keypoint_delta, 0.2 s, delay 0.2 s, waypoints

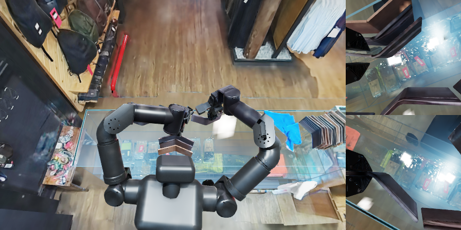R 258 1072 585, 1 100 1, -44 -1 90, 5. L 60 1049 471, 6 100 -2, 42 0 91, 21. Camera 1174, 1 87 49, 100 -2 0

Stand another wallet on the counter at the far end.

R502502500494500504499500496 L505502496496500495498500504
